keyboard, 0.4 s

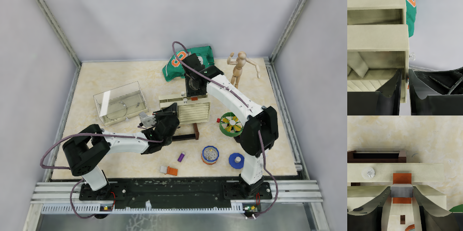R 68 771 558, -5 82 57, 99 -1 11, 28. L -25 792 502, -1 23 97, -3 -97 23, 9. Camera 952, -3 87 50, 100 3 0

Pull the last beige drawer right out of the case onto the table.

R> d1 f1 s1 z20 L> d2 f1 s1 z31
